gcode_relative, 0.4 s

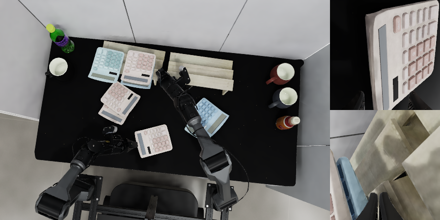R 514 10 131, 64 49 -59, -48 -35 -81, 0. L 199 108 67, 14 -68 -72, 19 -70 69, 30. Camera 192 -39 1394, 13 1 -99, 7 -100 0

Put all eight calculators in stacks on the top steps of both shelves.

T2 G91 G1 X-2.7 Y0.4 Z-1.8 A-0.6 B1.3 C1.4 S30.6
